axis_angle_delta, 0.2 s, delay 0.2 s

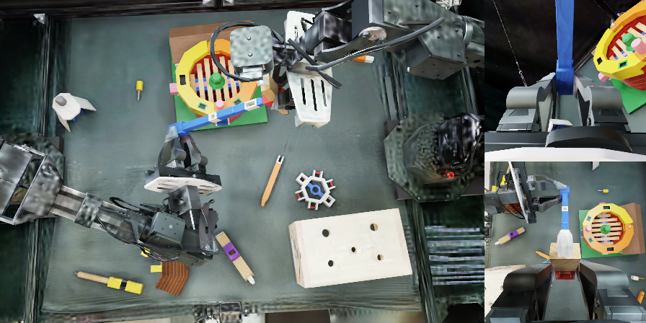R 35 -90 345, 0 39 -92, 100 1 1, 22. L 27 77 214, 97 21 -16, 1 -62 -78, 17. Camera -191 -26 901, 23 -2 -97, -5 -100 0

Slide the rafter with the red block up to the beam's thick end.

right position: 0.0 0.5 -0.5; rotation: -0.99 -0.08 -0.06 0.4; gripper: 0.0
left position: 0.0 0.0 0.0; gripper: 0.0
